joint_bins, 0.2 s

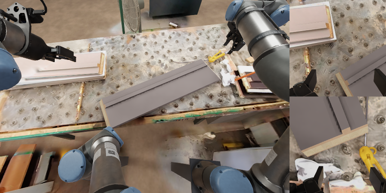R joints -94 -127 -59 -85 97 -102, 736 -452 200, -2 12 -99, 99 13 0, 72. L joints -45 -54 -111 -85 69 39, 376 366 419, 47 -3 -88, 2 -100 4, 87. Camera 58 -4 766, 45 8 -89, 10 -99 -4

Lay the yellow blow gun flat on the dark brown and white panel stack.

130 100 163 122 117 87 208 128 128 128 128 128 128 255
